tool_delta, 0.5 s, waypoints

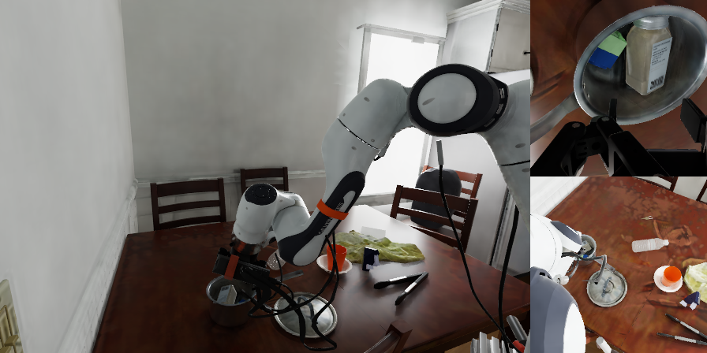R -71 474 717, -21 89 41, -96 -26 7, 62. Camera 601, 1 22 98, 100 -3 0

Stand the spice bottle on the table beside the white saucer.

R516508557498497499500
